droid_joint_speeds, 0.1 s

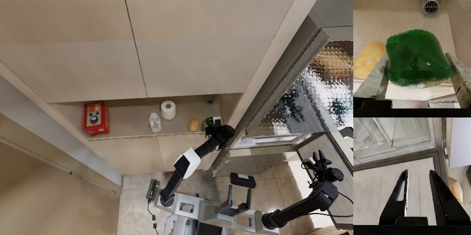R joints -42 103 -39 -63 38 -74, 398 -534 278, 99 -6 -11, 9 -30 95, 28. L joints -43 107 -108 33 56 -30, 423 136 377, 87 27 -42, 29 -96 0, 73. Camera -123 249 1311, 50 10 -86, 19 -98 0

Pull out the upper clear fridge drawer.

[0.26, 0.51, -0.38, -0.47, 0.00, -0.14, 0.72, 0.00, 0.00, 0.00, 0.00, 0.00, 0.00, 0.68]
